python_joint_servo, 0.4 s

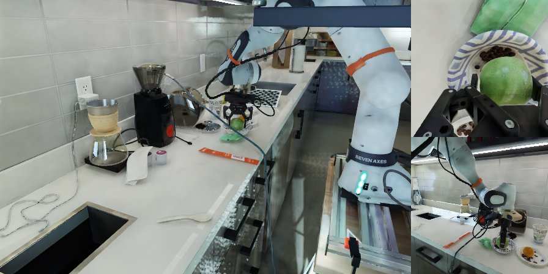R joints -2 36 -29 -110 27 139 25, 534 -317 36, 0 0 -100, 96 29 0, 71. Camera 113 935 491, 40 -84 -36, -90 -43 0
arm.servo_j([-0.043, 0.628, -0.515, -1.919, 0.468, 2.430, 0.434])
arm.gripper.move(0.071)

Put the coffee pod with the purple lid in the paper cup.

arm.servo_j([-0.019, 0.565, -0.539, -1.946, 0.431, 2.409, 0.430])
arm.gripper.move(0.082)
